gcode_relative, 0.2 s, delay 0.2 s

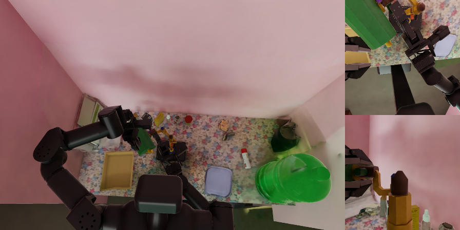R 426 70 236, 84 54 -1, 1 -3 -100, 31. L 333 155 347, -44 -28 -85, -89 9 44, 23. Camera 65 -43 1399, 40 2 -92, 6 -100 1

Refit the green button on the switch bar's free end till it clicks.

T1 G91 G1 X-16.4 Y-13.0 Z0.9 A-0.1 B-0.1 C0.1 S32.7
T2 G91 G1 X-12.5 Y4.8 Z15.6 A-5.2 B0.9 C0.3 S59.7
